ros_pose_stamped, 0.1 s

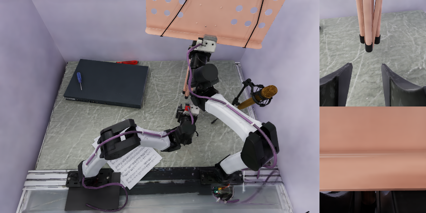R 423 -178 460, 90 -19 40, -20 -98 -1, 19. L 292 -150 165, 99 -16 -1, -16 -99 -2, 44. Camera -178 7 959, 51 -3 -86, -2 -100 2
right_pose: {position: {x: 0.4228, y: -0.1779, z: 0.4602}, orientation: {x: 0.544, y: -0.062, z: 0.833, w: 0.082}}
right_gripper: {position: 0.0185}
left_pose: {position: {x: 0.2924, y: -0.1498, z: 0.1653}, orientation: {x: 0.708, y: -0.064, z: 0.701, w: 0.048}}
left_gripper: {position: 0.0443}

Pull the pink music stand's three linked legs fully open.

right_pose: {position: {x: 0.4147, y: -0.1769, z: 0.4890}, orientation: {x: 0.511, y: -0.074, z: 0.854, w: 0.056}}
right_gripper: {position: 0.0000}
left_pose: {position: {x: 0.3070, y: -0.1530, z: 0.1606}, orientation: {x: 0.706, y: -0.058, z: 0.705, w: 0.034}}
left_gripper: {position: 0.0448}
